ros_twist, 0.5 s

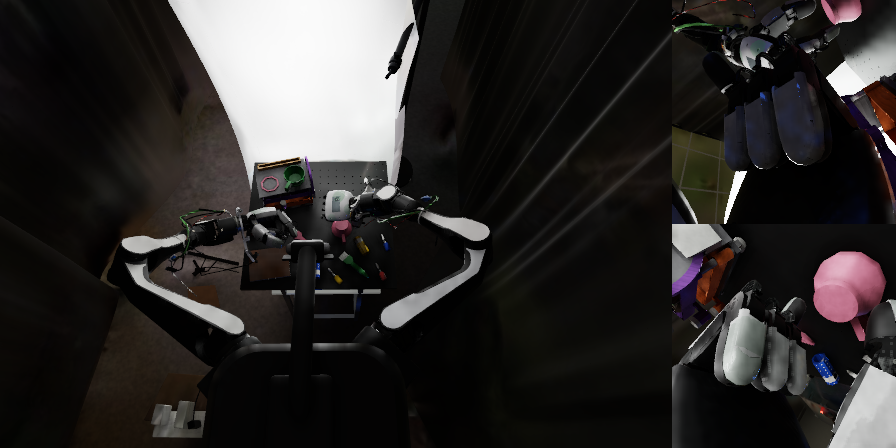R 428 -101 52, -25 8 -97, -32 -95 0, 60, tips 35 112 72, 37 29 79, 23 74 6, 39 72 -7, 54 70 -19. L 318 71 168, -44 -73 52, 66 -66 -37, 37, tips 35 -105 75, 36 -42 78, 19 -74 13, 34 -73 -1, 48 -73 -14. Camera -162 -47 1163, 46 -2 -89, -7 -100 -1

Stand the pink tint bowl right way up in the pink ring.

right_twist: {linear: {x: -0.004, y: 0.003, z: -0.031}, angular: {x: 0.00, y: -0.01, z: 0.00}}
right_gripper: {position: 0.066}
right_thumb: {thumb_x: 0.000, thumb_y: 0.000, thumb_z: 0.000}
right_index: {index_x: 0.000, index_y: 0.000, index_z: 0.000}
right_middle: {middle_x: 0.000, middle_y: 0.000, middle_z: 0.000}
right_ring: {ring_x: 0.000, ring_y: 0.000, ring_z: 0.000}
right_little: {little_x: 0.000, little_y: 0.000, little_z: 0.000}
left_twist: {linear: {x: 0.000, y: 0.000, z: 0.000}, angular: {x: 0.00, y: 0.00, z: 0.00}}
left_gripper: {position: 0.033}
left_thumb: {thumb_x: 0.000, thumb_y: 0.000, thumb_z: 0.000}
left_index: {index_x: 0.000, index_y: 0.000, index_z: 0.000}
left_middle: {middle_x: 0.000, middle_y: 0.000, middle_z: 0.000}
left_ring: {ring_x: 0.000, ring_y: 0.000, ring_z: 0.000}
left_little: {little_x: 0.000, little_y: 0.000, little_z: 0.000}
